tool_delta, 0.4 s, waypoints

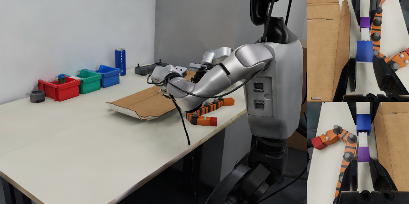R 159 409 1168, -44 71 -56, -77 2 63, 19. L 103 404 1103, 47 67 57, 77 0 -64, 26. Camera 478, 0 35 94, 100 0 0

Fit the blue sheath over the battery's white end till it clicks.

R500500500500500500481 L506501511500500499474
